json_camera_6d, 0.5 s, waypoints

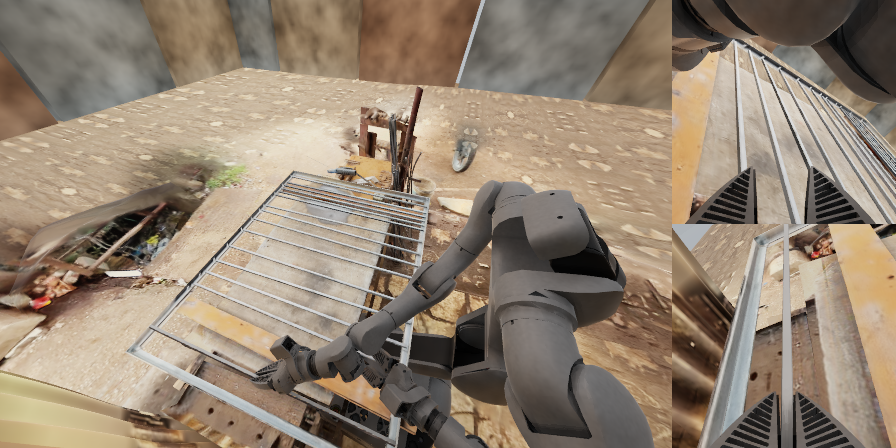R -245 473 727, -80 43 42, 31 -31 90, 11. L 72 383 725, -62 -30 72, 49 -87 5, 43. Camera 901, 0 -72 -69
{"right": {"position": [-0.245, 0.473, 0.727], "rotation": [-0.521, -0.846, -0.111, 0.310, -0.308, 0.899], "gripper": 0.011}, "left": {"position": [0.072, 0.383, 0.725], "rotation": [-0.613, -0.384, -0.690, 0.486, -0.873, 0.055], "gripper": 0.043}}

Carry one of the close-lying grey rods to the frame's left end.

{"right": {"position": [-0.246, 0.486, 0.738], "rotation": [-0.550, -0.831, -0.084, 0.319, -0.302, 0.898], "gripper": 0.000}, "left": {"position": [0.072, 0.383, 0.725], "rotation": [-0.614, -0.384, -0.690, 0.484, -0.873, 0.055], "gripper": 0.044}}
